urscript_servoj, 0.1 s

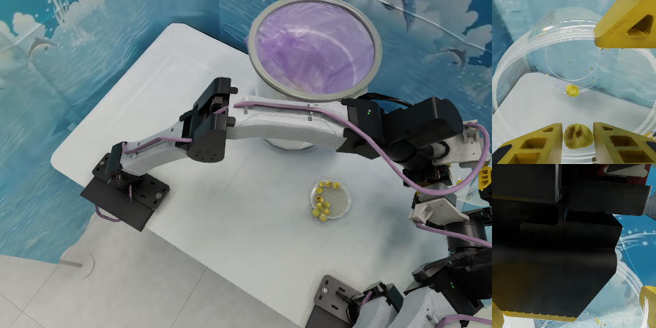R joints -30 40 12 24 -52 -68, 271 -319 225, 93 37 -4, 19 -38 90, 93. L joints -64 141 136 -27 4 3, 287 -304 210, 31 -79 -52, -93 -36 0, 21. Camera -99 -69 758, 35 18 -92, 49 -87 1
servoj([-0.5267, 0.6986, 0.2038, 0.4249, -0.9053, -1.1897]) # right
rq_move(3) # right
servoj([-1.1142, 2.4640, 2.3737, -0.4641, 0.0727, 0.0459]) # left
rq_move(197) # left

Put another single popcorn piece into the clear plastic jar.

rq_move(24) # right
servoj([-1.1164, 2.4575, 2.3719, -0.4521, 0.0656, 0.0453]) # left
rq_move(207) # left
